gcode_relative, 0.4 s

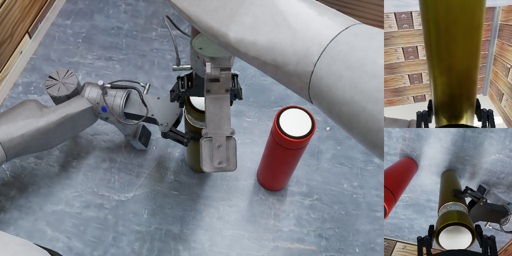R 457 -30 253, 16 7 -98, -33 94 1, 68. L 468 -22 167, 3 -100 9, 100 3 1, 65. Camera 85 -114 865, 46 13 -88, 28 -96 1

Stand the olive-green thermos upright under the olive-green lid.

T1 G91 G1 X6.9 Y2.7 Z-4.0 A0.0 B0.0 C0.0 S26.9
T2 G91 G1 X0.0 Y0.0 Z0.0 A0.0 B0.0 C0.0 S24.0
